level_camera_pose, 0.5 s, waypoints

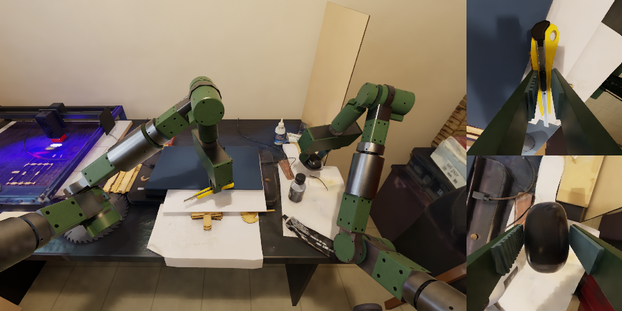R 256 471 555, -11 92 36, 96 1 26, 57. L -51 463 420, 3 100 2, 43 1 -90, 15. Base. Head 0 40. Camera 559, 0 64 77, 100 0 0
R564618389489592536596501526057 L487616355503600502543501410015 B500500500 E500500

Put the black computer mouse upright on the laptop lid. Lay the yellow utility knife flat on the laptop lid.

R564618389489593536596501526042 L465618388501600498582498443000
